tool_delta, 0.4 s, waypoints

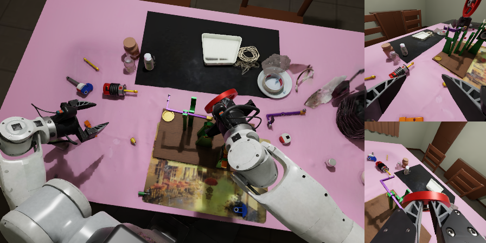R 113 665 288, -18 54 82, 80 -41 45, 9. L -289 795 296, 67 58 47, 57 1 -82, 80. Camera 960, 0 95 33, 100 0 0

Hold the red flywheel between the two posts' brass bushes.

R501493500491494528491
